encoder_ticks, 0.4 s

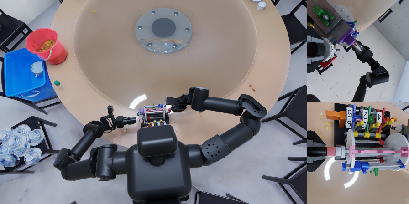R joints -83 -66 94 -137 -44 57 35, 321 -152 185, 0 35 -94, 100 0 0, 17. L joints 9 62 -25 -108 73 18 -60, 265 135 180, 1 -100 2, -66 1 75, 26. Camera 10 4 1258, 33 -1 -94, -9 -100 -2
1101,1293,3119,490,1550,2695,2445,17,2147,2752,1760,821,2875,2257,1365,26

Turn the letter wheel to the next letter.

1101,1293,3119,490,1550,2695,2445,0,2099,2771,1750,831,3028,2451,1428,0
